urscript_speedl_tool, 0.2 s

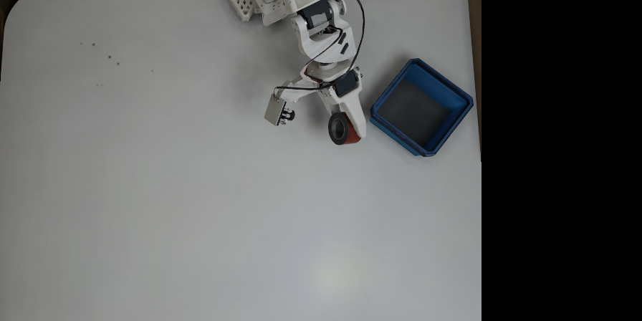R 138 625 168, 32 70 -64, -44 71 55, 43. Camera 713, -1 98 18, 100 1 0

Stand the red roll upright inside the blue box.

speedl(in_tool([-0.096, -0.045, 0.003, -0.25, -0.32, 1.05]), a=5)
rq_move(255)
